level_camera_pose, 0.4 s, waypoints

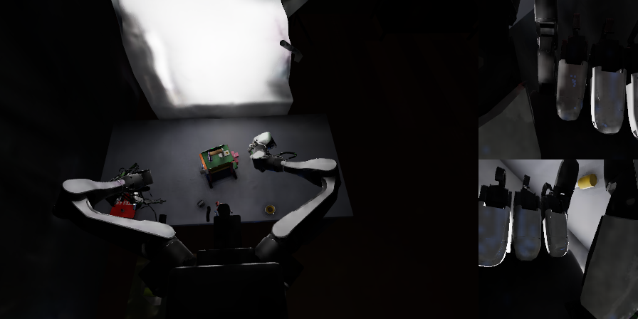R 150 1130 648, -4 100 -1, -2 -1 -100, 32, tips 39 103 71, 42 45 77, 24 76 9, 40 74 -4, 55 72 -17. L -480 1108 403, 9 98 19, -99 6 15, 29, tips 32 -98 73, 32 -43 75, 19 -71 12, 33 -72 -1, 47 -71 -13. Camera 1194, 1 88 48, 100 -1 0
R537783412496600499498499400032t500500500i500500500m500500500r500500500l500500500 L380777351509598519401506515029t500500500i500500500m500500500r500500500l500500500

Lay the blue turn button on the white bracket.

R537783412496600499498499400039t500499500 L370781345502598518400500507035i500499500
